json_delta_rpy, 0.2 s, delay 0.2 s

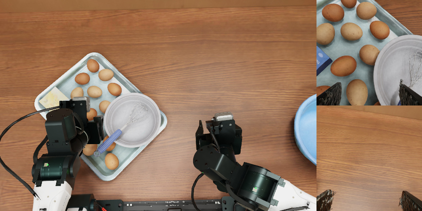R 224 -119 183, 88 1 -47, 6 -99 10, 65. L 261 232 139, 68 -13 -72, -5 -99 12, 59. Camera 27 33 898, 34 0 -94, -3 -100 -1

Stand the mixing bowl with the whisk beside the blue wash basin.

{"right": {"position": {"x": -1.8, "y": 26.7, "z": -3.0}, "rotation": {"roll": 1.6, "pitch": 7.1, "yaw": -3.3}, "grip": 0.49}, "left": {"position": {"x": 2.0, "y": -0.7, "z": -3.3}, "rotation": {"roll": 0.1, "pitch": 3.7, "yaw": -1.0}, "grip": 0.55}}
